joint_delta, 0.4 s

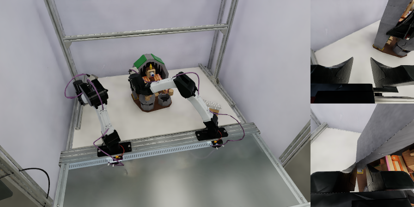R joints 57 131 100 12 47 9, 431 136 148, 96 15 -23, 17 -98 8, 23. L joints 28 101 49 38 72 13, 418 352 147, 71 -69 -9, -70 -72 0, 56. Camera -687 178 999, 72 -13 -69, -18 -98 0

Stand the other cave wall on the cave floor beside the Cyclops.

R500506500502498497477 L500500500500500500501
